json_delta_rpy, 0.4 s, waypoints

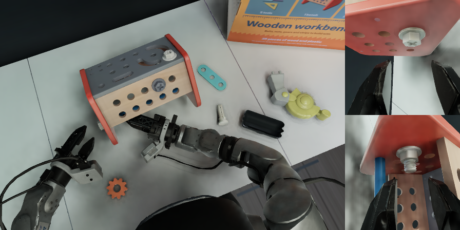R 325 45 89, 63 77 7, -3 -7 100, 33. L 316 151 100, 69 -66 -30, -43 -3 -90, 43. Camera 103 10 739, 28 -11 -95, -36 -93 0

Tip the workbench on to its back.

{"right": {"position": {"x": 5.5, "y": -0.3, "z": 6.8}, "rotation": {"roll": 0.0, "pitch": -1.5, "yaw": -0.5}}, "left": {"position": {"x": 0.0, "y": 0.1, "z": 0.0}, "grip": 0.53}}
